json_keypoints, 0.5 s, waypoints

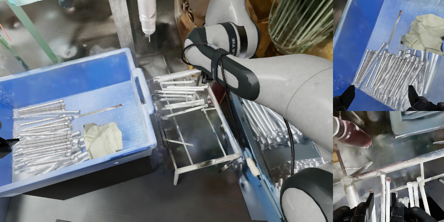R 645 -72 68, 0 1 -100, -99 -15 0, 32. L 289 426 245, 40 0 -91, -65 -70 -29, 89. Camera 151 1 745, 44 6 -90, 15 -99 0
{"right": {"points": [644.6, -73.2, 188.1, 670.8, -68.3, 68.2, 619.0, -76.0, 68.0]}, "left": {"points": [240.1, 426.2, 354.4, 252.9, 387.8, 228.9, 324.3, 464.2, 260.3]}}

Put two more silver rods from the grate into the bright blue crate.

{"right": {"points": [644.9, -73.5, 123.3, 671.0, -68.8, 3.3, 618.5, -76.4, 3.3]}, "left": {"points": [240.1, 426.1, 354.4, 253.2, 387.9, 229.1, 324.0, 463.9, 260.2]}}
